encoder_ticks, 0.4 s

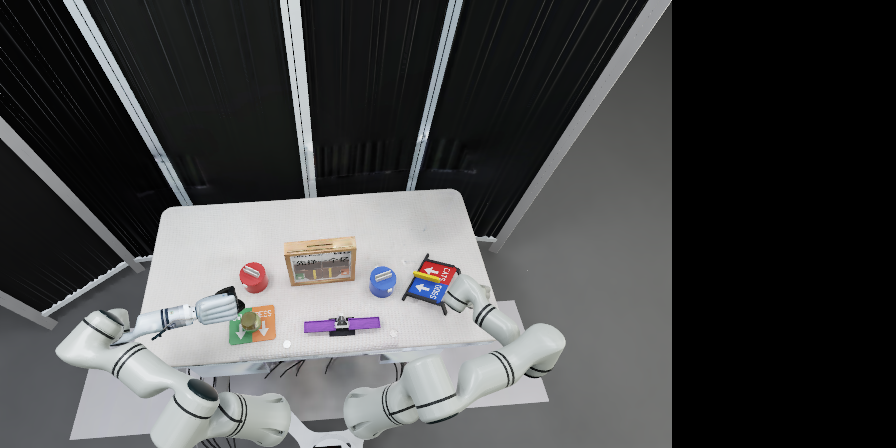R joints 16 -69 61 -104 39 80 -30, 370 -459 91, 81 35 -47, 7 -85 -51, 25, tips -16 97 110, -32 119 134, -29 87 77, -41 86 60, -60 81 54. L joints -42 -63 14 -67 131 90 41, 344 249 163, 51 -11 -85, -19 -98 1, 0, tips 13 98 100, 39 103 131, 36 84 80, 49 85 63, 64 81 53. Camera -121 -46 1233, 55 -2 -83, -6 -100 -1
2235,1261,2745,859,2492,2958,1705,25,-16,97,110,-32,119,134,-29,87,77,-41,86,60,-60,81,54,1568,1337,2212,1281,3543,3067,2514,0,13,98,100,39,103,131,36,84,80,49,85,63,64,81,53

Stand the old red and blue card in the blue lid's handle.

2240,1273,2828,1050,2757,2892,1534,22,-16,97,109,-32,120,134,-29,87,77,-41,86,60,-60,81,55,1568,1337,2212,1281,3543,3067,2514,0,13,98,101,39,102,131,36,84,80,49,85,63,64,81,53
